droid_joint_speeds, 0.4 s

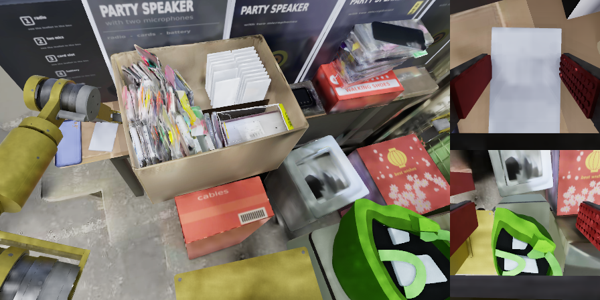R joints -58 84 -109 117 25 -143 -148, 411 -428 248, 1 -1 -100, 3 -100 1, 83. L joints -130 -90 119 -40 -15 53 -8, 709 377 14, 40 -8 -91, -20 -98 0, 62. Camera 223 185 749, 40 -18 -90, -20 -97 11

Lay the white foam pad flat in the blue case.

[0.00, 0.00, 0.00, 0.00, 0.00, 0.00, 0.00, 0.00, 0.09, 0.12, -0.04, -0.35, -0.03, 0.22, 0.02, 0.27]
